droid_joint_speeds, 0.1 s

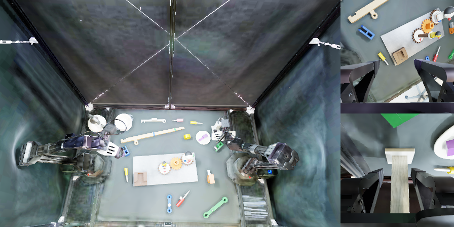R joints -41 -14 68 90 -29 -56, 252 -331 50, 70 7 -71, -11 99 -1, 44. L joints 7 -43 27 1 83 -66, 22 265 280, 6 -39 -92, -33 -88 35, 60. Camera -232 12 1256, 45 -1 -90, 1 -100 2

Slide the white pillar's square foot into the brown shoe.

[-0.09, 0.20, -0.04, -0.37, 0.04, 0.34, 0.27, 0.00, 0.00, 0.01, 0.00, -0.01, 0.00, 0.00]
